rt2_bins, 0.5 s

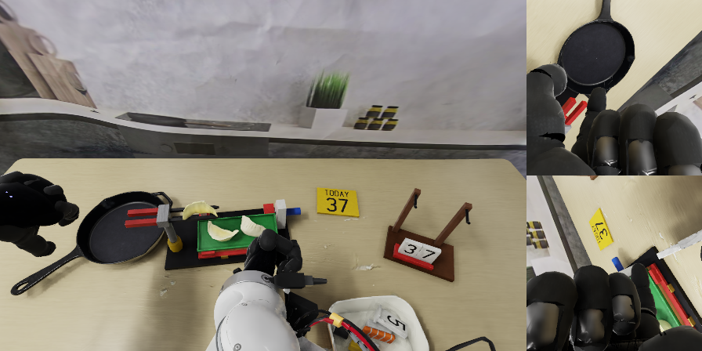R 374 -56 142, 1 -52 -86, -100 2 -2, 55, tips -58 -129 188, -39 -198 192, -26 -129 97, -21 -133 86, 2 -125 79. L 413 332 222, 0 8 -100, 100 0 0, 33, tips -39 128 201, -18 166 196, -20 121 110, -9 124 99, -1 121 84. Camera 163 -12 615, 70 1 -72, 0 -100 -1

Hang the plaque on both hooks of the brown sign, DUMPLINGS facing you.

0 125 142 121 111 131 131 92 127 129 128 127 127 128 128 128 128 128 128 128 128 128 128 128 128 128 128 128 128 169 128 128 128 128 128 128 128 128 128 128 128 128 128 128 128
